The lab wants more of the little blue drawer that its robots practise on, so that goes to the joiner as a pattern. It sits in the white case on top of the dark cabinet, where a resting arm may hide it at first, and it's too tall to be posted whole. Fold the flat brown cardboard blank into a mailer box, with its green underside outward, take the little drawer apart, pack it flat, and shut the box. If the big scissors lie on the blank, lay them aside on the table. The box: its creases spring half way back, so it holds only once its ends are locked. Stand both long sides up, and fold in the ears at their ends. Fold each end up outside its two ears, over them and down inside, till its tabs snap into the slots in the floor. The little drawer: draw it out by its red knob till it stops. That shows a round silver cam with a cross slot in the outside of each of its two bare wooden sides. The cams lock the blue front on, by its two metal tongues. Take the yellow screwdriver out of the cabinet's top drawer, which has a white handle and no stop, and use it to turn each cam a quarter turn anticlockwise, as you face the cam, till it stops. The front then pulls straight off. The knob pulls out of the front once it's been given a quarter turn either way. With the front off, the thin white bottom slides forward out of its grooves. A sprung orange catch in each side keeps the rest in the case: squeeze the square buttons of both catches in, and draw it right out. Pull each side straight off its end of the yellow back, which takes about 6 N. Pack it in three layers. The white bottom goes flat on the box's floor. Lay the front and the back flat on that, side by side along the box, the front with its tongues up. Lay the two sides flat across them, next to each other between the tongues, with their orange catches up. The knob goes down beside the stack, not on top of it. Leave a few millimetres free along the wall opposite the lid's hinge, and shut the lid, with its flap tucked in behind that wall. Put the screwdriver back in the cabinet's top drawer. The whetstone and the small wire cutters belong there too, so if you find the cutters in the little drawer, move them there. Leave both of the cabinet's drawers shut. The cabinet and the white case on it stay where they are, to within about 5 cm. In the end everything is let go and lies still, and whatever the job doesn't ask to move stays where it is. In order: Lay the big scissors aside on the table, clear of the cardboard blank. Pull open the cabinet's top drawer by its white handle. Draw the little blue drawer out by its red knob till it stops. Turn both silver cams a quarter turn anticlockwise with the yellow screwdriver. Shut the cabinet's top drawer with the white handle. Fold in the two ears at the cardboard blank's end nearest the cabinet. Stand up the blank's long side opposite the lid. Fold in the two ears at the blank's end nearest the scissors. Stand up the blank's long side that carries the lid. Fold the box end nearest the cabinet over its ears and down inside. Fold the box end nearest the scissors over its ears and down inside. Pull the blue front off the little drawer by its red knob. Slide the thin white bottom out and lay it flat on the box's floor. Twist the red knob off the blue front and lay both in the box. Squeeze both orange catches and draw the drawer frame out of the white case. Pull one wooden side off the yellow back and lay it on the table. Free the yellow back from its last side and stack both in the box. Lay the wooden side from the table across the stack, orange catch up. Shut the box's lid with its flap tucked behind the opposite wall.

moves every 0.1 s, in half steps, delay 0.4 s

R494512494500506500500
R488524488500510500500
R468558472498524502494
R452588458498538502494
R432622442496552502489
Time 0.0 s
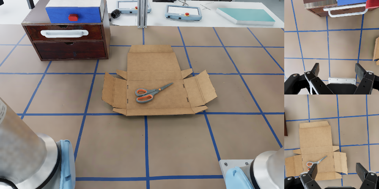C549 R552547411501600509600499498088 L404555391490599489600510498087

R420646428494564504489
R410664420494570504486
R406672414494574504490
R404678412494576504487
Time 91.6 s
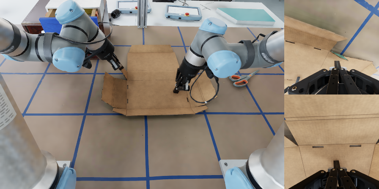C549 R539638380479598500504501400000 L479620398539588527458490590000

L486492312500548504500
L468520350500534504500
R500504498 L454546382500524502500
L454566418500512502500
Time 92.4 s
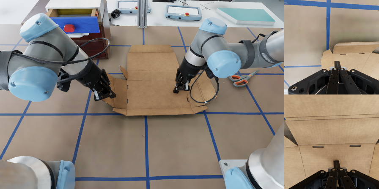C549 R539638380479598500504501400000 L475617355543589512493489599000

L506554494
L510538498
R500504498 L514528498
L514510502
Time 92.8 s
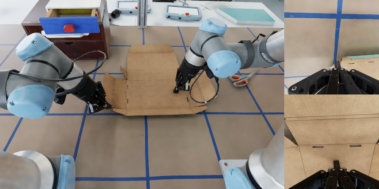C549 R539638380479598500504501400000 L471627350543589512495489599000

L514498504
L516484508
L516476512
R500504498 L520468512
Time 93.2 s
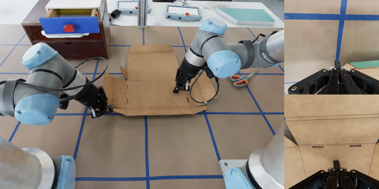C549 R539638380479598500504501400000 L472632349543589512495489599000

L524464510
L530464510
L536466512
R500504498 L538472512
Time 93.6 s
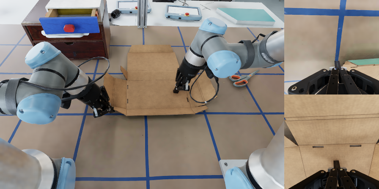C549 R539638380479598500504501400000 L474631350543589511495490599000

L540476512
L530484508
L522490506
R500504498 L512494504
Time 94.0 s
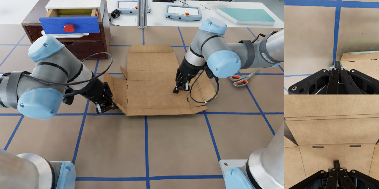C549 R539638380479598500504501400000 L477627351543589511495490599000

L506496504
L502498502
hold
R502504498
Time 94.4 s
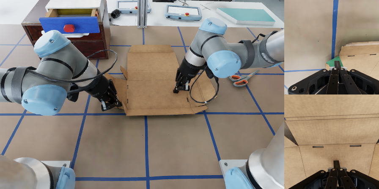C549 R539638380479598500504501400000 L481625352543589511495490599000

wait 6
L500486500
L500470500
L506452498
L512436496502500502500
L532450486522498508514
L552468478538496516512
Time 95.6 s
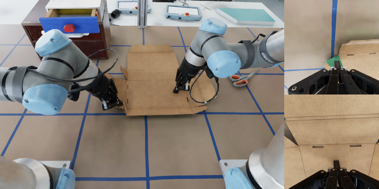C549 R539638380479598500504501400000 L482624352543589512495489599000

L578494468560492522527
R500504498 L600516458576490528527
L604526458580488528525
L604530458580488526526
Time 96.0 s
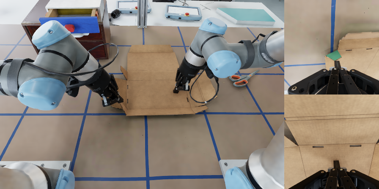C549 R539638380479598500504501400000 L483618352542590514495487599000

L584530468564490518514
L566530478546494512512
L546536494528496506500
L534540508516498502500
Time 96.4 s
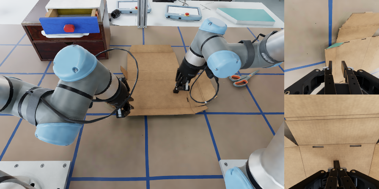C549 R539638380479598500504501400000 L494620349530587540496460591027

L524546518508500502500
L518550524
L514548526
L512546526
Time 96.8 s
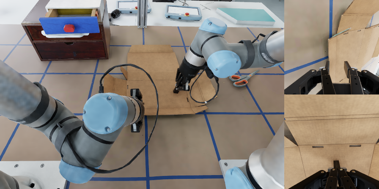C549 R539638380479598500504501400000 L502623346524578558497441581040

L508530524496500500500
L504514522490500498500
R500504498 L502498522484500498495
L500488522480500498495
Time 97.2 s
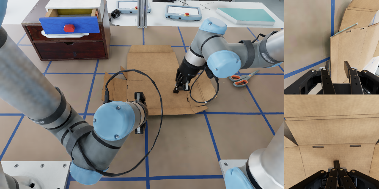C549 R539638380479598500504501400000 L505629349523576561497438579040

L500482522470500498491
L500482522462500498491
L500484522448500498489
R500504498 L498484522436500496489
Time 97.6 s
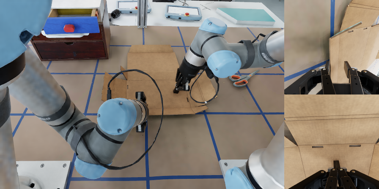C549 R539638380479598500504500400000 L505632351523578558497441581040

L498486524426500496485
L498486524420500496485
L498488520428498496487
L498488518438498496488
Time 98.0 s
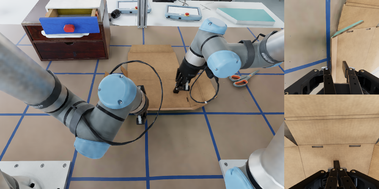C549 R539638380479598500504501400000 L506630354523586545496454589031

R500504498 L498490510458498496491
R500504498 L500492504474500498492
R500504498 L500494498486500498491
R500504498 L500498494494500500491
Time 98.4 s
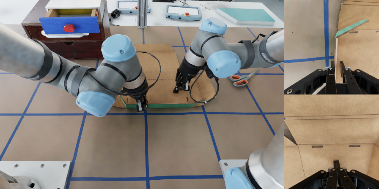C549 R539638380479598500504501400000 L505630357524596517496484599016

R500504498 L500498494496500500493
R502504498 L500498496498500500494
R502504498
R502504498
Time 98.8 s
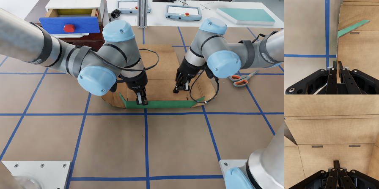C549 R539638380479598500504501400000 L505629358525597504496497600008

hold
R502504498
R502504498
hold
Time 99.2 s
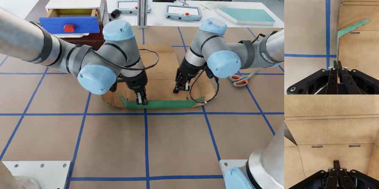C549 R539638380479598500504501400000 L505628358525597503496498600005

hold
hold
R502504498
R502504498
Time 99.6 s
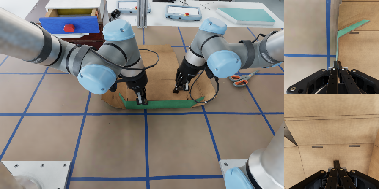C549 R539638380479598500504501400000 L505628358525597503496499600004

hold
R502504498
R502504498
R502504498
R502504498
hold
R502504498
R502504498
R502504498
hold
hold
R502504498
R502504498
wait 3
R502504498
R502504498
R502504498
R502502498
R502500498
hold
R502498498
R502488498 L500500498
R502478498
R508450492498500492500 L500502498
R512422490500498484500
R520398480502500472500
R526382474502500464500 L500504500
R524392474502500466500 L500504500
R522408476502500470500 L500504500
R514436484502500480500 L500504498
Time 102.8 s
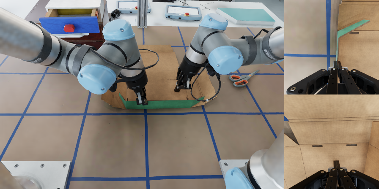C549 R540633379482598499504499400000 L505628358525597503496499600004

R508458490502500486500
R504474496502500492500
R502484498
R500490500
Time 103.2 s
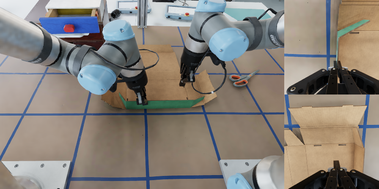C549 R543621376496600499504499400000 L505628358526597503496498600004

R500492500
R500494500
hold
hold
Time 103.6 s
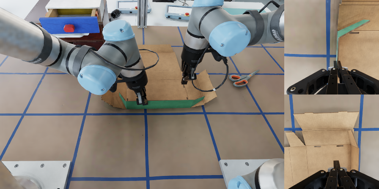C549 R544618375500600500504500400000 L505629358526597503495498600004

hold
hold
hold
hold
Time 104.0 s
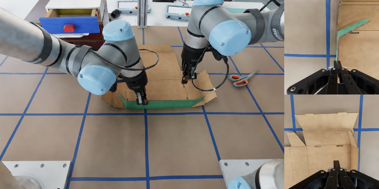C549 R544617375501600500504500400000 L505629358526597503495498600004

R510502490
R520502478
R548502444
R572502414
R588506394
R596510384
R578526406
R560540430
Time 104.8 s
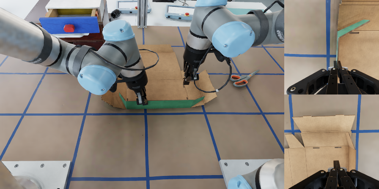C549 R546617373500600500504500400000 L505629358526597503495498600004

R536560460
R520574482
R510564504
R504550520
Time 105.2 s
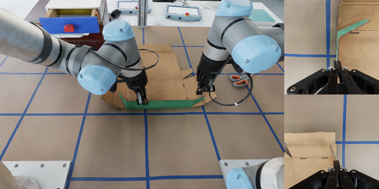C549 R556618361500600500504500400000 L505629358526597503495498600004

R500532536
R498520548
R498510558
R498506562
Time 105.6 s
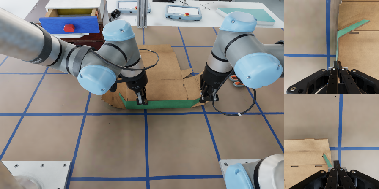C549 R560625357500600500504500400000 L505629358526597503495498600004

R498502564
R498502564
R498502560
R498502556
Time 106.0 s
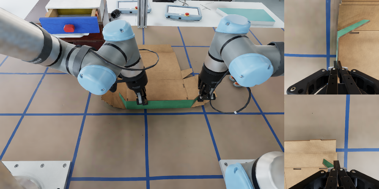C549 R560628362500600500504500400000 L505629358526597503495498600004

R498486546
R498470536
R498452538498500504500
R498438542498500508500
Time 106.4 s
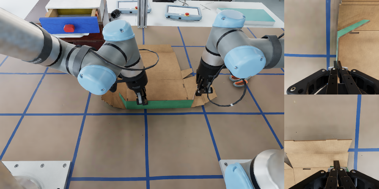C549 R560628369500600500504500400000 L505629358526597503495498600004

R494446576494500524500
R492456608490502538500
R488470646484502556500
R486482674480504568500
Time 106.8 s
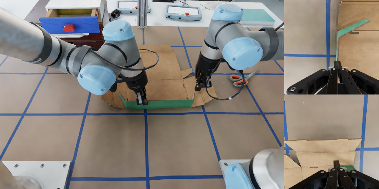C549 R560626375500600500504500400000 L505629358526597503495498600004

R494492668480504568500
R502500654482504562500
R532524624488502544500
R560548598494502528500
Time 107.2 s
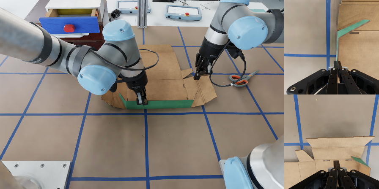C549 R558620386486599496504497400000 L505629358526597503495498600004

R562564568496500516500
R558572544498500508500
R536578526
R518580514
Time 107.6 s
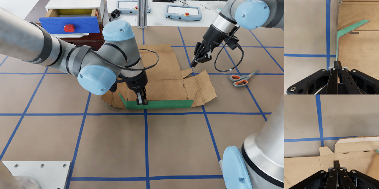C549 R559620405461592489505490401000 L505629358526597503495498600004

R504568508
R496556502
R490542498
R486530498
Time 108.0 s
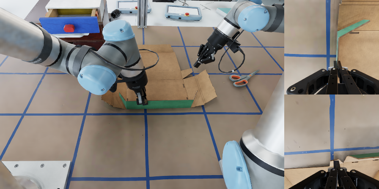C549 R565628412457589488505489401000 L505629358526597503495498600004

R484512496
R484498496
R484486494
R482476494
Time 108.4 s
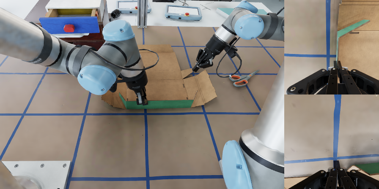C549 R566634412457589488505490401000 L505629358526597503495498600004

R480466494
R476462494
R470462494
R464462494
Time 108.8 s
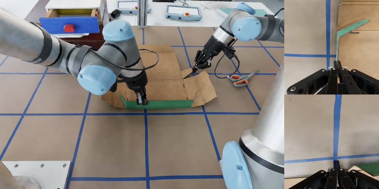C549 R564635412457589488505489401000 L505629358526597503495498600004

R460468494
R458474496
R468482496
R478488498
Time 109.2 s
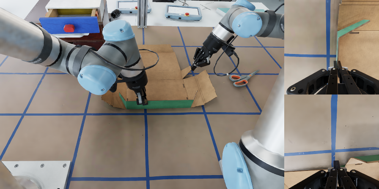C549 R561631411457589488505489401000 L505629358526597503495498600004

R486492498
R492496500
R496498500
hold
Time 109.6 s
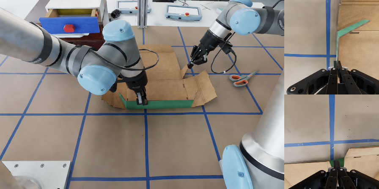C549 R557628411457589488505489401000 L505629358526597503495498600004

hold
hold
hold
hold
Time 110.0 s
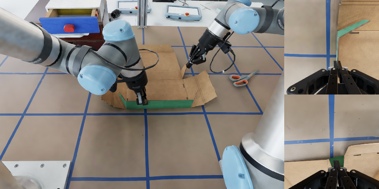C549 R555627411457589488505489401000 L505629358526597503495498600004

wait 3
R500484500
R500468500
R500456500502500496514
R502452498502500492500
R502464498506500476524
R504478498510498462524
R504492498514498450538
R506500500518496442530
R506508498518496438540
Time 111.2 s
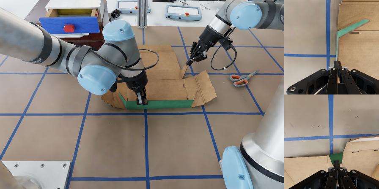C549 R555623411458590489505490401003 L505629358526597503495498600004

R506510498520496436540
R506528498514498450532
R504546498510500466519
R502556498506500480513
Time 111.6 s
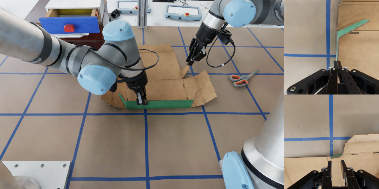C549 R556621410475597493504494400028 L505629358526597503495498600004

R502564498502500490500
R502550490
R502536482
R502518474
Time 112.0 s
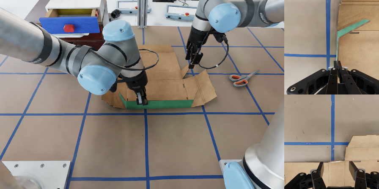C549 R556623410497600499505499400063 L505629358526597503495498600004

R502506470
R502494468
R502484468
R502482468500500500506
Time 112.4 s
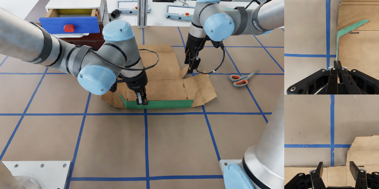C549 R557629410500600500505500400064 L505629358526597503495498600004

R502480466500500500506
R502482464500500500509
R502484460500500500509
R502486460500500500510
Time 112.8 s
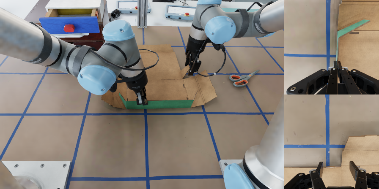C549 R557629406500600500505500400064 L505629358526597503495498600004

R502488460500500500506
R502492458500500500508
R502494458500500500506
R502498458500500500507
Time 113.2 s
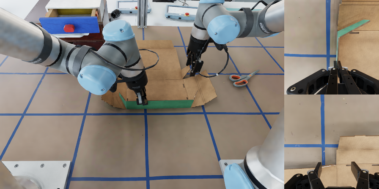C549 R557626402500600500505500400071 L505629358526597503495498600004

R500500458500500500505
R500502456498500500507
R502504456498500500505
R502506456498500500507
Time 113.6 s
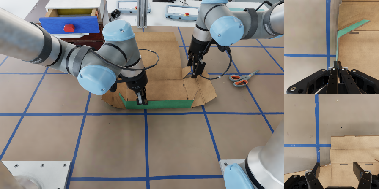C549 R557625398500600500505500400077 L505629358526597503495498600004

R502508456498500500506
R502510456498500500505
R502510456
R502512458
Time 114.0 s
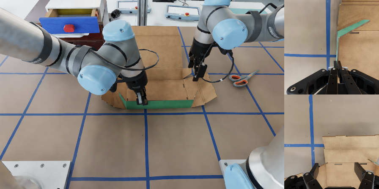C549 R557625393500600500505500400083 L505629358526597503495498600004

R500514458
R500516462
R500518464
R500514472
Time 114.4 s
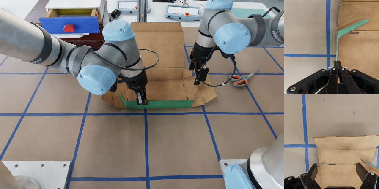C549 R558625388500600500505500400088 L505629358526597503495498600004

R500510482
R500506488
R500504494
R500504496
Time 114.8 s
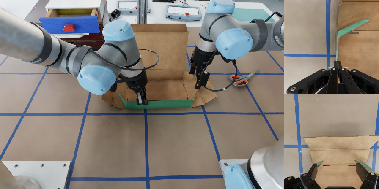C549 R558627384500600500505500400088 L505629358526597503495498600004

R500502496
hold
hold
hold
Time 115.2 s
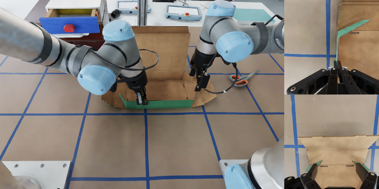C549 R558628382500600500505500400088 L505629358526597503495498600004

hold
hold
hold
hold
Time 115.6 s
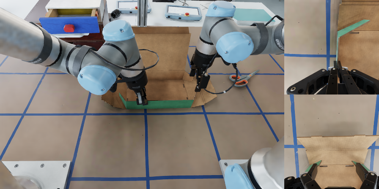C549 R558628382500600500505500400088 L505629358526597503495498600004

L498502498500500500521
L498502498500500500521
L498502498500500500521
L498502498500500500521
L500500500500500500505
hold
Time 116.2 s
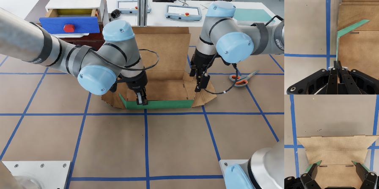C549 R558628382500600500505500400088 L505629358526597503495498600004

hold
hold
hold
hold
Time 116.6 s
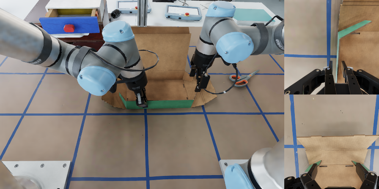C549 R558628381500600499505499400088 L505629357526597503495498600025

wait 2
L500484502
L500468502
L498440502
L496418504
L478416508508516500500
L460422514516530498500
L432436522526554498493
L410448528536570496493
L392458530540582496489
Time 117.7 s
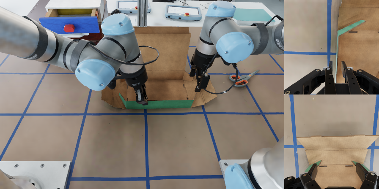C549 R558628382500600499505499400088 L505625357525597502495499600025

L382464534544590496489
L376472536546594496491
L374478538548596498492
L372492536548596498493
